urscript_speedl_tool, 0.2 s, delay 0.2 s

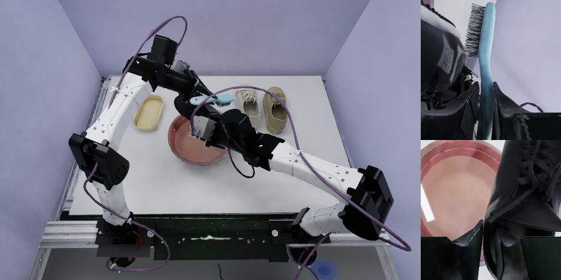R 0 649 410, -66 48 57, 32 -51 80, 11. L 5 541 469, 80 58 17, 49 -79 37, 16. Camera 849, 0 86 50, 100 0 0

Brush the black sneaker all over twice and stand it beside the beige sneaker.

speedl(in_tool([0.000, 0.002, 0.000, 0.01, 0.00, 0.02]), a=5) # right
rq_move(255) # right
speedl(in_tool([0.001, -0.002, -0.001, 0.00, 0.02, 0.00]), a=5) # left
rq_move(255) # left
